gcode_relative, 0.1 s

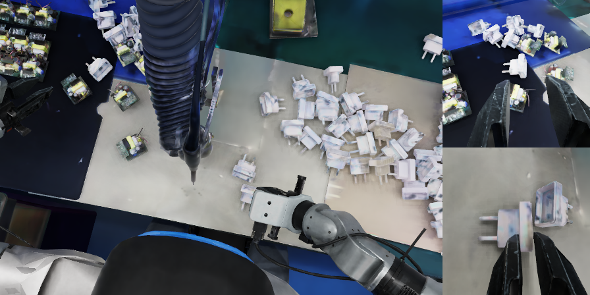R 169 -66 29, 24 63 -74, 96 -7 26, 10. L 261 343 124, 81 -38 -45, -41 -91 2, 27. Camera 100 -6 718, 20 4 -98, 21 -98 0

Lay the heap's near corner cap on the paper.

T1 G91 G1 X0.0 Y0.0 Z0.0 A0.0 B0.0 C0.0 S0.0
T2 G91 G1 X0.0 Y0.0 Z0.0 A0.0 B0.0 C0.0 S27.9
